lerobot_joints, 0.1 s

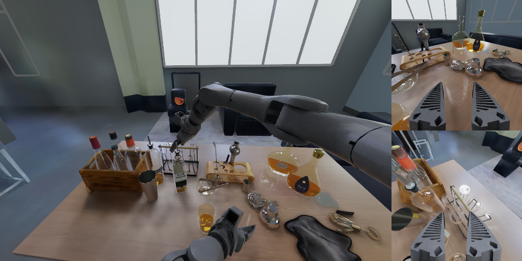R joints 9 -9 -77 -59 72 -61 3, 536 120 218, 35 41 -84, 76 -65 1, 74. L joints 90 16 46 -128 0 47 6, 216 -165 73, 60 -56 -57, -68 -73 0, 91. Base. Camera -117 23 696, 87 -1 -50, -2 -100 -1
{"right_j1.pos": 9.0, "right_j2.pos": -9.0, "right_j3.pos": -77.1, "right_j4.pos": -58.8, "right_j5.pos": 72.1, "right_j6.pos": -61.1, "right_j7.pos": 2.9, "right_grip.pos": 62, "left_j1.pos": 89.5, "left_j2.pos": 16.2, "left_j3.pos": 45.9, "left_j4.pos": -127.8, "left_j5.pos": 0.2, "left_j6.pos": 47.3, "left_j7.pos": 5.9, "left_grip.pos": 76, "forward.pos": 0.0, "left.pos": 0.0, "turn_left.pos": 0.0}

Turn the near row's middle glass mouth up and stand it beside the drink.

{"right_j1.pos": 8.2, "right_j2.pos": -7.7, "right_j3.pos": -77.3, "right_j4.pos": -56.8, "right_j5.pos": 71.8, "right_j6.pos": -60.7, "right_j7.pos": 2.6, "right_grip.pos": 60, "left_j1.pos": 91.7, "left_j2.pos": 18.2, "left_j3.pos": 45.5, "left_j4.pos": -132.7, "left_j5.pos": 0.2, "left_j6.pos": 49.4, "left_j7.pos": 5.9, "left_grip.pos": 77, "forward.pos": 0.0, "left.pos": 0.0, "turn_left.pos": 0.0}
